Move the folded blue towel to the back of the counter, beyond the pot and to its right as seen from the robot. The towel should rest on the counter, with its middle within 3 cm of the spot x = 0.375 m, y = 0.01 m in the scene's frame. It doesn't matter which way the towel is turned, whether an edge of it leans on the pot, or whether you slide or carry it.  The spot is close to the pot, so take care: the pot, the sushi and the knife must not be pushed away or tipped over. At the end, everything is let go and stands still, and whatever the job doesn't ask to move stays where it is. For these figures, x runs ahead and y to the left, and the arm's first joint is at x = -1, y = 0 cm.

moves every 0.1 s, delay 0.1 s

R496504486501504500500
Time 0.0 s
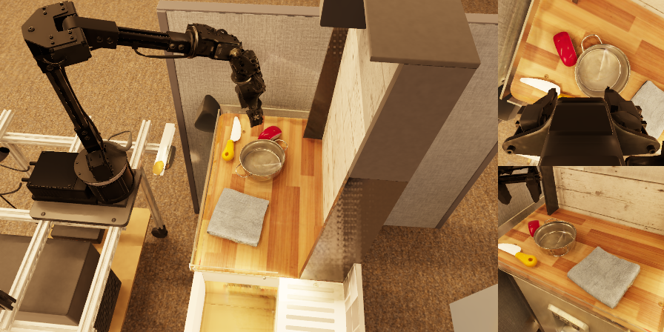C555 R501658390522598499469508595048

R493505472501507500500
R494503473501507499500
R496501472501508498500
R493505469502509499500
R492507466502511499500
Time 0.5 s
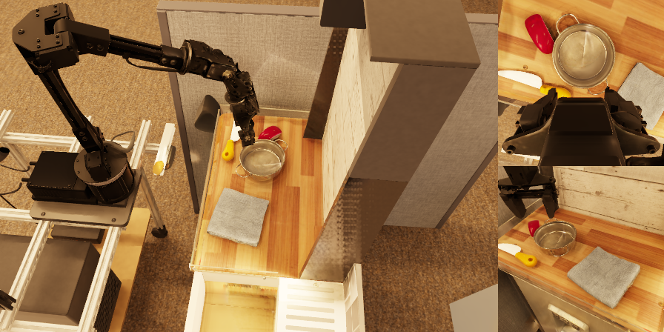C555 R498662379519598497479507598048

R493508465501511499500
R493509465501510499500
R492510465502511499500
R495505476501507499500
R496507477501508499500
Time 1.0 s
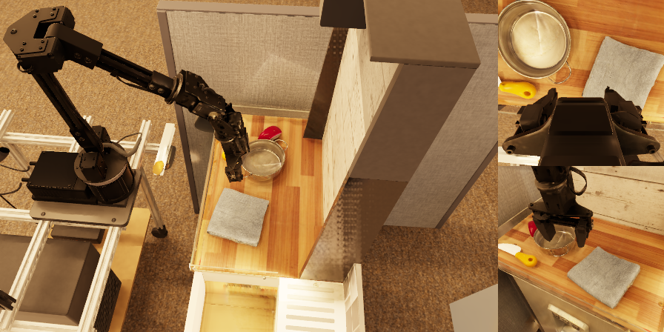C555 R494668363517598497496503600048

R495511475501508499500
R493513473501508500500
R495510479501507500500
R497511485501506500500
R499510489500504500500
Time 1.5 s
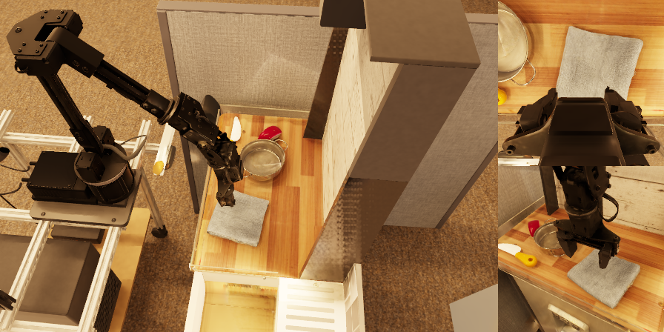C555 R492673353518598498509501600048

R498509491500503500500
R499507493500503500500
R499506494
R500505495500502499500
R499505494
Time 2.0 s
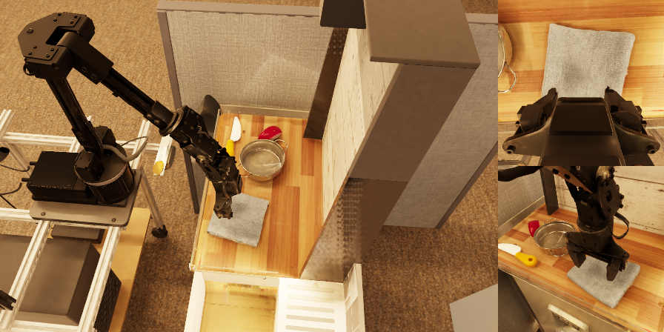C555 R491677349517598497514500599048

R500505494500502500500
R500504495
R500502497
R501499498
R502499499
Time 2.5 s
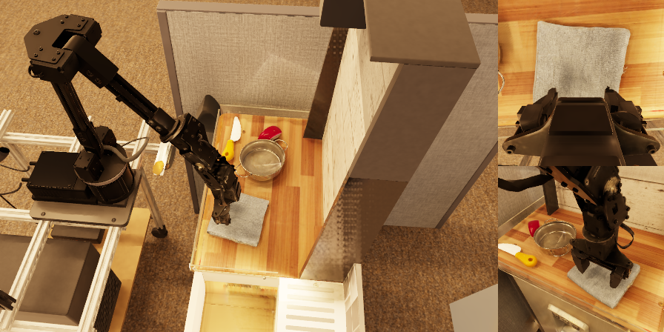C555 R490680348516599498517500599048

R502499499
hold
R502498499
R501498500
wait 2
R501502500
R500506500
R500506500
R499508501
R499509501
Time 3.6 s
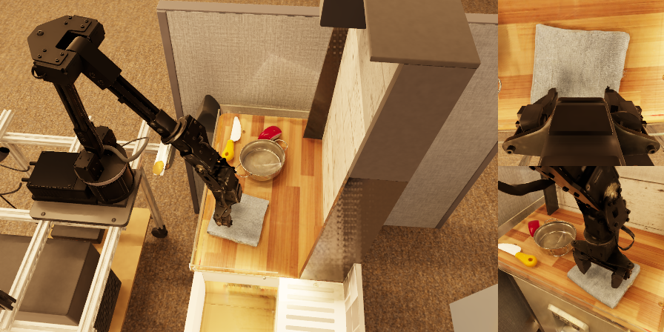C555 R491681347518598497516500599048

R498508501
R498508501
R499508500
R498508501
R498508501
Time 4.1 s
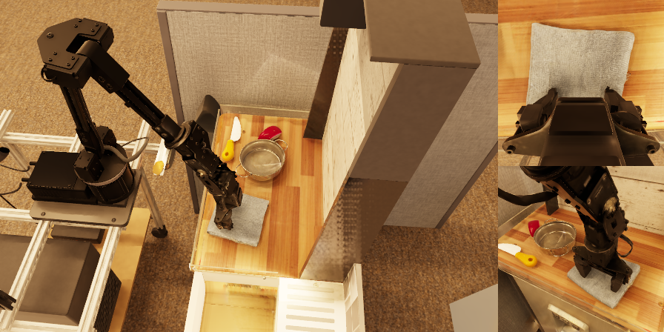C555 R491684347518598497516500599048

R498509501
R498509501
R500500500500500500500
R500500500
R499502500
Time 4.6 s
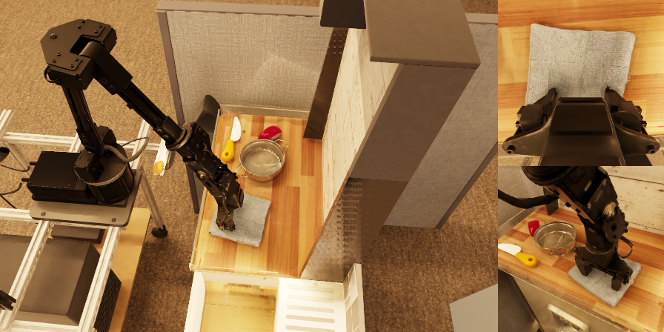C555 R492685347520598496516500599048

R499502500
R500508501
R502514501
R510512504500498501500
R515510507501497502500
R521510510501496503500
R525510511501495504500
R528511515500493505500
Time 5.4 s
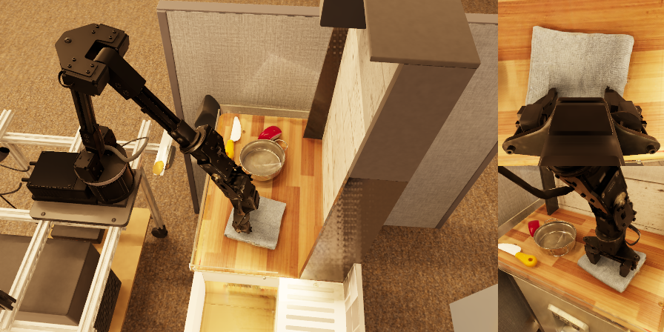C555 R502685346526596496515500599048

R529510516500493504500
R517510514500494504500
R513510514500495504500
R513510515500496504500
R513510516500495504500
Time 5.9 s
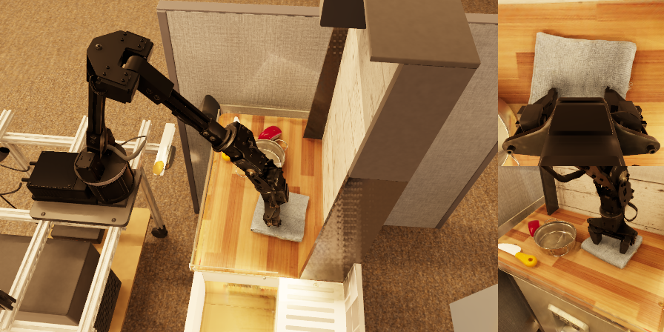C555 R515685350526596498510500599048

R509510513500495504500
R507510513500496503500
R504510513500497504500
R502509512500497504500
R501509512500497504500
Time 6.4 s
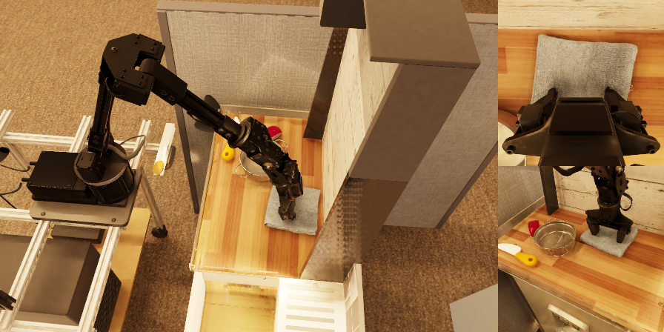C555 R522685353526597499507499600048

R502509512500497503500
R502510512500497503500
R502509512500497504500
R499510510500498504500
R497510508499498503500
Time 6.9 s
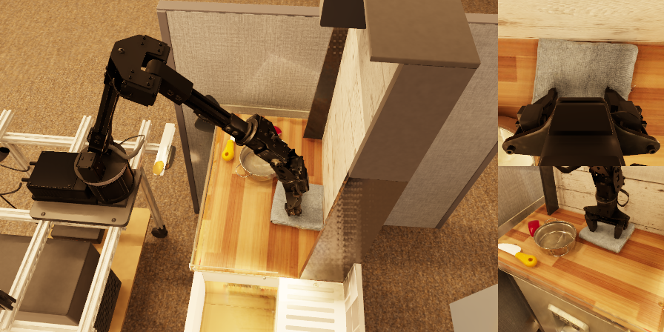C555 R524685355526597500505499600048

R496509507499498503500
R495509508500498504500
R496509507500498504500
R496509507500498503500
R496508506500498503500
R496508506500498503500
R497508506500499503500
R499504504500499503500
R501502502500498503500
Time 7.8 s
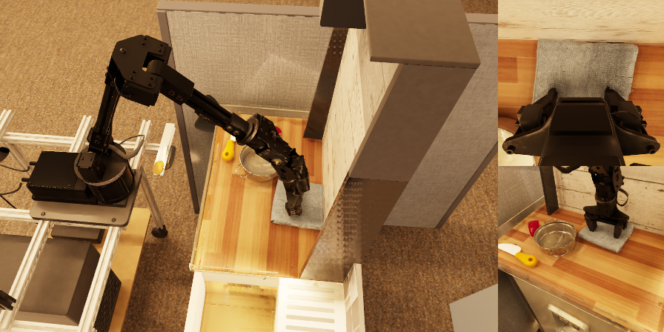C555 R524685355525597499505499600048

R502495502
R504488502
R498471503
R492456503
R483450502499499497500
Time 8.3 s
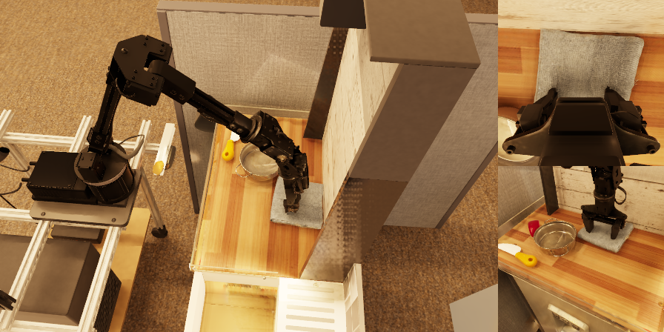C555 R522682357517599501504498600048

R472451502499500496500
R480471501
R494486500
R499494500
R500497500
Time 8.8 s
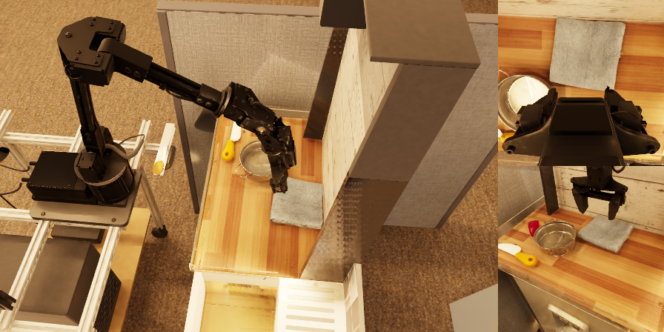C555 R516666358521598501504498600048

R500497499
R500496500
R499498500
hold
hold
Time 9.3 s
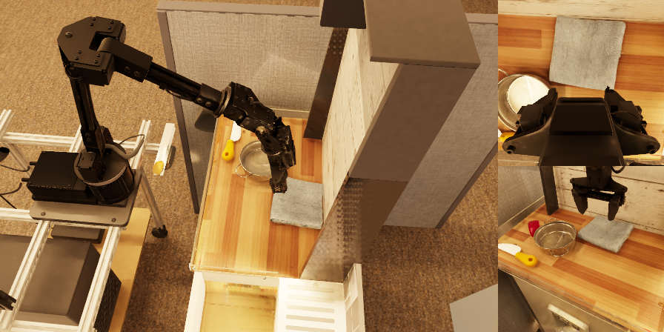C555 R515667358521598500503499600048

hold
hold
hold
hold
hold
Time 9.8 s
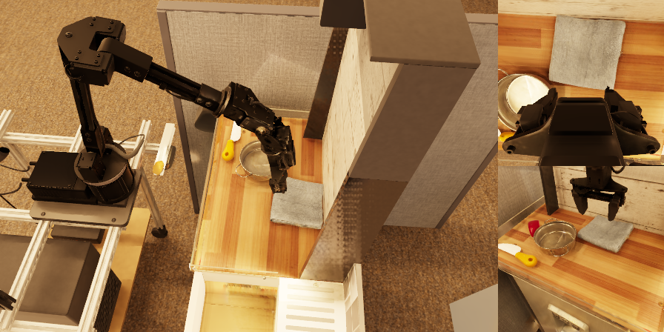C555 R515667358521598500503499600048

hold
hold
hold
hold
hold
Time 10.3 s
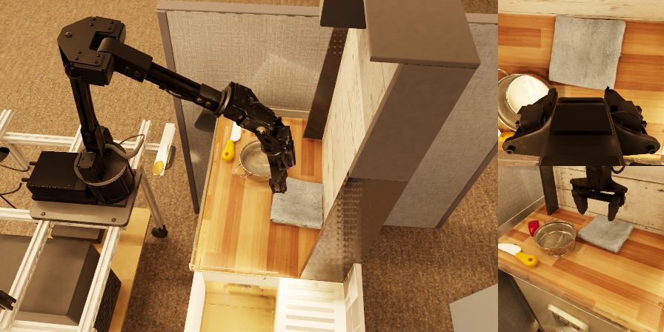C555 R515667358521598500503499600048

done
